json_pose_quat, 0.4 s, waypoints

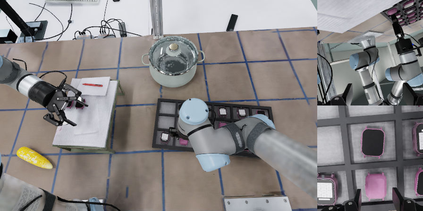R 357 -104 60, 0 0 -100, -18 -98 0, 49. L 400 268 266, -49 -84 -22, 80 -53 28, 74. Camera 178 -25 813, 41 4 -91, -2 -100 -5
{"right": {"position": [0.357, -0.104, 0.060], "rotation": [0.001, -0.996, 0.093, 0.000], "gripper": 0.049}, "left": {"position": [0.400, 0.268, 0.266], "rotation": [0.387, 0.726, 0.288, -0.490], "gripper": 0.074}}

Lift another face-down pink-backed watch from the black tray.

{"right": {"rotation": [0.000, -0.996, 0.093, 0.000]}, "left": {"position": [0.436, 0.230, 0.301], "rotation": [0.532, 0.605, 0.259, -0.533]}}
